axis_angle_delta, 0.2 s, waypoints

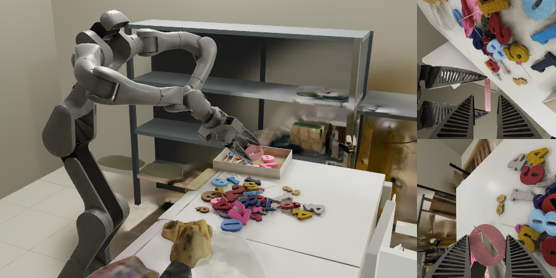R 598 -13 160, 57 47 -67, -22 -70 -68, 65. L 561 17 165, 82 -47 -34, 10 69 -72, 44. Camera 1018 -1670 832, -32 88 -34, 94 34 0

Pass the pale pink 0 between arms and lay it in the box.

right position: 0.1 -0.1 -0.1; rotation: -0.99 0.03 0.14 0.1; gripper: 6.0
left position: 0.8 -0.4 -0.6; rotation: 0.06 0.62 0.78 0.7; gripper: 4.5
